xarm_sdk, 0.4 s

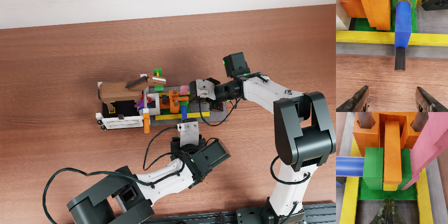R 384 -64 47, 8 74 -67, 100 -2 9, 0. L 262 -18 60, 70 3 -71, 4 -100 -1, 41. Camera 49 61 910, 33 -4 -94, -8 -100 1
right.set_servo_cartesian([383.6, -64.3, 47.5, 172.2, -47.2, 94.5])
right.set_gripper_position(0)
left.set_servo_cartesian([262.3, -18.2, 59.9, -179.5, -44.7, 1.7])
left.set_gripper_position(360)

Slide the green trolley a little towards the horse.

right.set_servo_cartesian([368.4, -62.5, 31.0, 171.5, -40.1, 92.1])
left.set_servo_cartesian([260.3, -17.0, 60.9, -179.5, -44.8, 1.8])
left.set_gripper_position(359)
